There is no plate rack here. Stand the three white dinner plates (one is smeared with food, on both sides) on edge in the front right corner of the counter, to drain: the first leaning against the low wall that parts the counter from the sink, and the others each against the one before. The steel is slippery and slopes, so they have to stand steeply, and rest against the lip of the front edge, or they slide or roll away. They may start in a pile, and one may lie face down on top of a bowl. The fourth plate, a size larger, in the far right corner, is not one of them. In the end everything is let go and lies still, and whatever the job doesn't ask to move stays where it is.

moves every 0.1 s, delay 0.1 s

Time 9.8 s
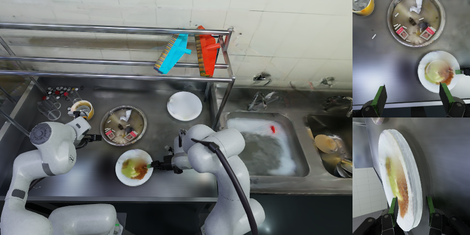C555 R462804359412548505548587509050e538661323 L399714360504589545600496500087e412666213

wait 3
R498500500
R495500500
R492500500
R489500500
R490500499
R492500500
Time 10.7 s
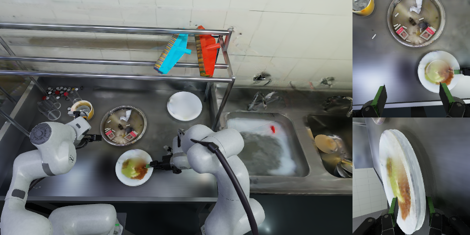C555 R460804359412548505548587509050e537662323 L399714360504589545600496500087e412666213

R495500500499500499477
R497500500499501500477
R498499500499501500460
R495494500499500501472
R495490501500500502473
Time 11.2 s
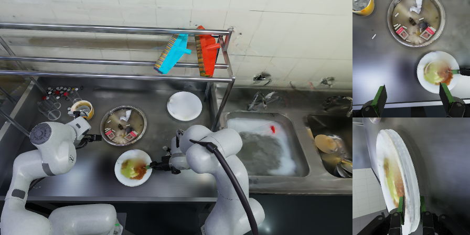C555 R460805358413549505550586508022e536662323 L399714360504589545600496500087e412666213

R495488501500500501478
R495482501500500501478
R493475500500500500478
R489462499500501497490
R486451497500501493490
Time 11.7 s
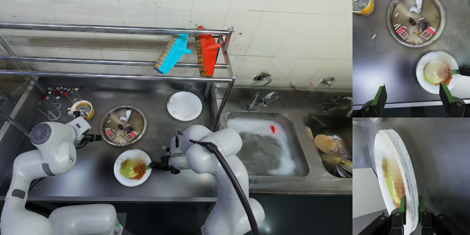C555 R458804358413550505550586508022e536660320 L399714360504589545600496500087e412666213

R482441496500502488490
R481435495501502484490
R480434495501502480490
R480436495501502478481
R480441496502501477483
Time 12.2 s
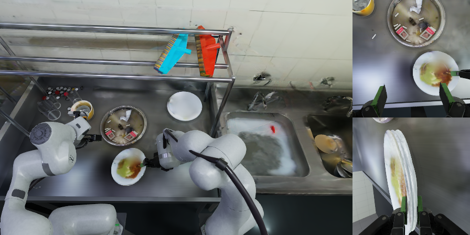C555 R451789357427568506568573505018e536652306 L399714360504589545600496500087e412666213

R482449497502501479483
R487461499502501485483
R494473501502501492490
R501482503502500497490
R506488505
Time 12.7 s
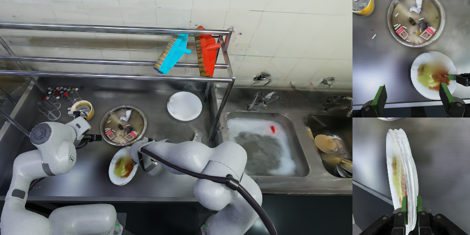C555 R444778355442581507581558504016e536648296 L399714360504589545600496500087e412666213

R507488505
R507488505
R507488505
R507489505
R507489504
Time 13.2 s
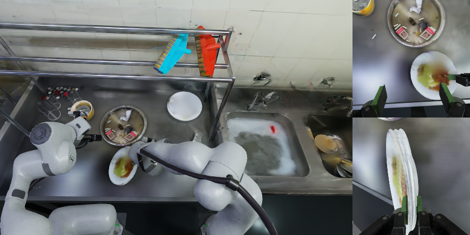C555 R444778355442581507582558505016e536647296 L399714360504589545600496500087e412666213

R507491503
R505493502
R503495500
R499497498
R495498498
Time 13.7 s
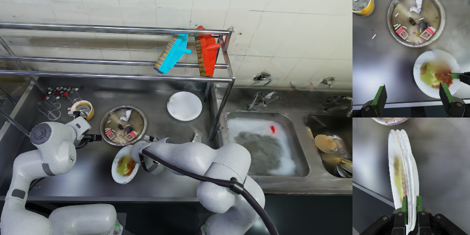C555 R447776357443582509582557505016e538646294 L399714360504589545600496500087e412666213

R494498498
R494498498
R494498498
R494498499
R495499500
R496499501
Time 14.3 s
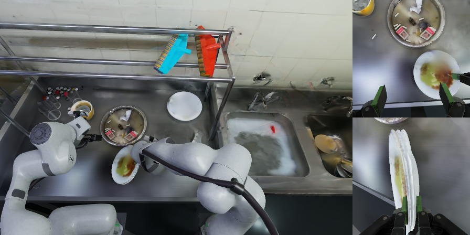C555 R446776356442581508582558505016e538646294 L399714360504589545600496500087e412666213

R497499501
R497499501
R497499501
R498500501
hold
hold
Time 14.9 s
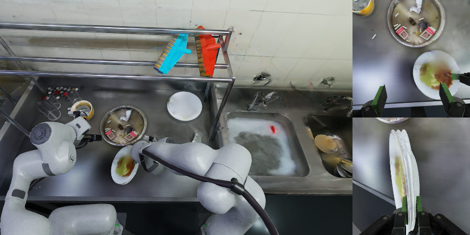C555 R446775356442581508581558506016e539646293 L399714360504589545600496500087e412666213

hold
R514490498499500495490
R519488497499500493490
R535478493498500488490
R539479490498500489490
R556471485497500485490
R567463482497500482490
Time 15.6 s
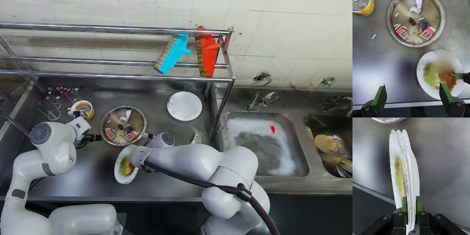C555 R451770356452588505588547506016e544643287 L399714360504589545600496500087e412666213

R576455481496500479490
R560461485498500485490
R560458487499500485490
R554466489500500487490
R554472489500500486490
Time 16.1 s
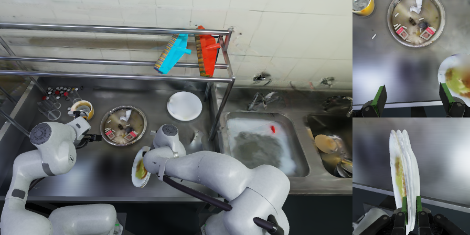C555 R472758350474597499596526505016e556640272 L399714360504589545600496500087e412666213

R553476490500500487490
R539483494500500491490
R538483494500499491490
R539483493500499490490
R545481492500499488490
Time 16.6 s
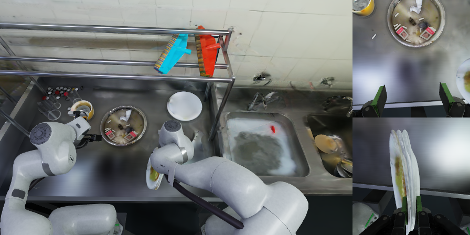C555 R488752347488599496599512505016e562640262 L399714360504589545600496500087e412666213

R535483494500499491490
R537486494501499492490
R541489493501499492490
R548493491500499490490
R541494492500499492490
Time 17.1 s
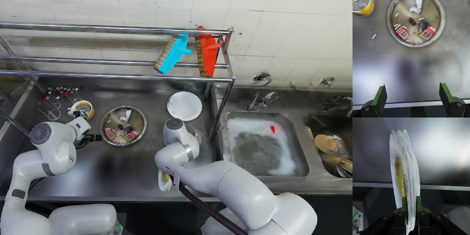C555 R502749344501600494600499505016e564641255 L399714360504589545600496500087e412666213

R542495492500498492490
R544495492500498492490
R549495491500497490490
R541495493500497492490
R543495492500496492490
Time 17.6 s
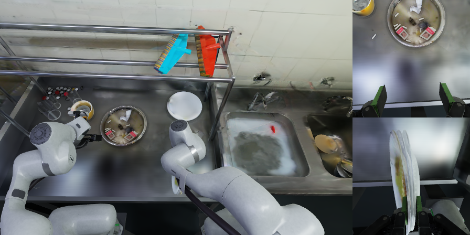C555 R516749341513599492599488504016e565643249 L399714360504589545600496500087e412666213

R545495491499496492490
R551495490499495491490
R543495492499495493490
R544498492499495494490
R545501491499495495490
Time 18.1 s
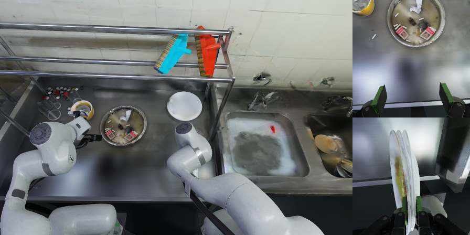C555 R530750338523597491597478505016e566645243 L399714360504589545600496500087e412666213

R544502492499495495490
R547503490499495495490
R546502490499495494490
R544501491499495494490
R537499492499495495490
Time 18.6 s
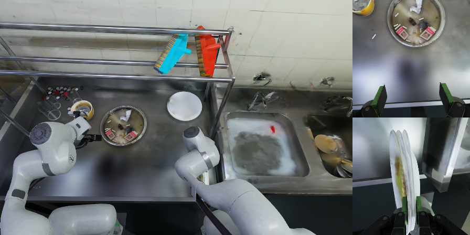C555 R545753335530595490596471505016e566647238 L399714360504589545600496500087e412666213

R531500494499495497490
R526500495499495499490
R523500496499495500490
R520500498500495500490
R518500499500495500490
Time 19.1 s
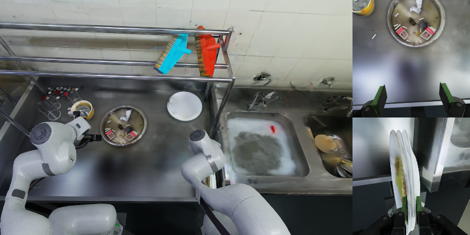C555 R552755333532594488595469505015e566649234 L399714360504589545600496500087e412666213

R516500500501495500490
R516500501501495500490
R516501502501494500490
R514500502501494500490
R512498503501494500490
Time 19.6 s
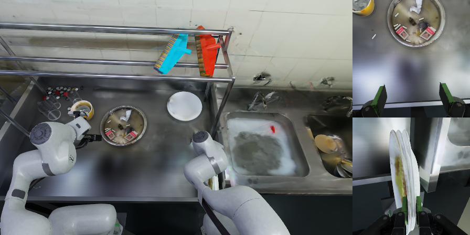C555 R555757332532594488595468505015e566650233 L399714360504589545600496500087e412666213

R509497503501494500490
R508496504501494500490
R507495504501495500490
R507495504501495500490
R506496503501496500490
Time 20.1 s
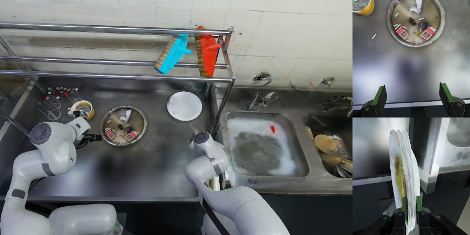C555 R556757332532594489595468507015e566650232 L399714360504589545600496500087e412666213

R505497502501497500490
R502499501
hold
hold
hold
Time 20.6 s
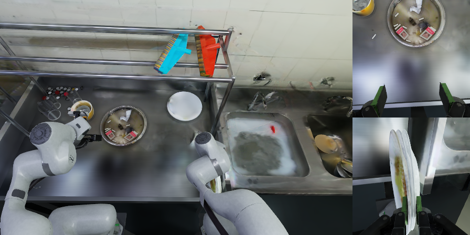C555 R558756332533594491594468509015e566651230 L399714360504589545600496500087e412666213

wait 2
R506503500
R512506499
R517507499499500500490
R516510498
R512510497
R507509498
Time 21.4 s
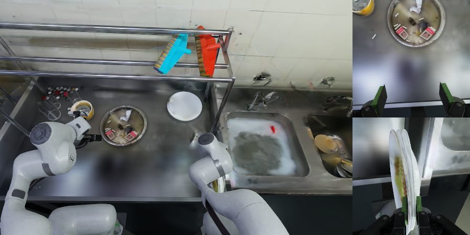C555 R562759332533594490594468509015e565651230 L399714360504589545600496500087e412666213

R504509498
R502508498
R502509498
R502509498
R502507498
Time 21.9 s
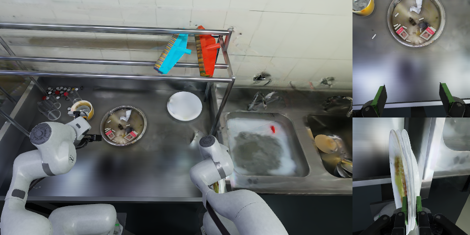C555 R563762331532594490594469510015e565651230 L399714360504589545600496500087e412666213

R501504499
R501502500
hold
R501502500
R501503500
R501505500
R501506499
R501506499
R501506499
R501506499
R501506499
R500506499
R500506499
R500506499
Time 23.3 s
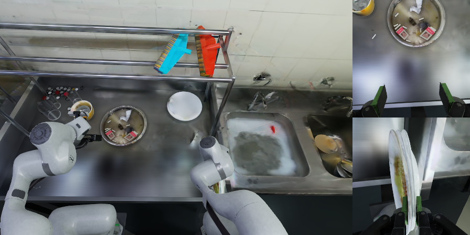C555 R563763331533594491594468510015e565651230 L399714360504589545600496500087e412666213

R499506498
R499506498
R499506498
R499506497
R499505497
R499505497
R499503497498501501514
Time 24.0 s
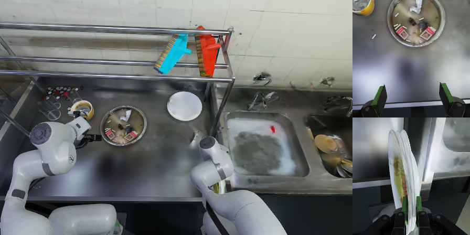C555 R563763332533594491594468510015e564651230 L399714360504589545600496500087e412666213

R499501498498501501510
R500501498498501501512
R502499498498501501505
R504497499499501502500
R505496500499501503500
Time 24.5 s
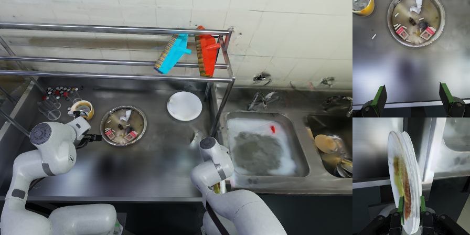C555 R564764331533594491594468509027e564651230 L399714360504589545600496500087e412666213

R507496500499501505500
R509495500499500507500
R509494500499499507500
R509492499499499507500
R504486500500498505500
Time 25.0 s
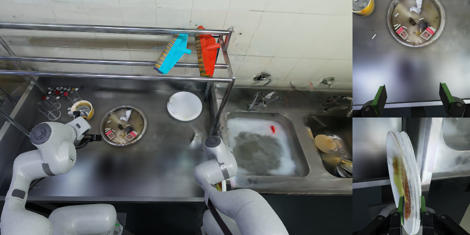C555 R567764331528595489596473507027e563651230 L399714360504589545600496500087e412666213

R500480500500498504500
R496472502501498503500
R494464502501498502500
R489452503
R484443503e512513481
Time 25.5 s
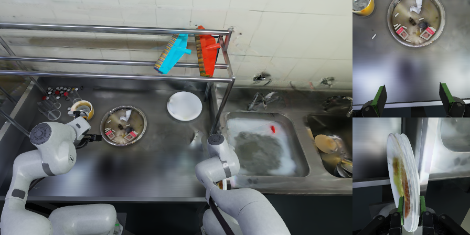C555 R567760333527596489596473508027e564651230 L399714360504589545600496500087e412666213

R476436505500498503510e511510486
R469433505499498503510
R459431508499499504523
R451430510498499504514
R459447505498500504513
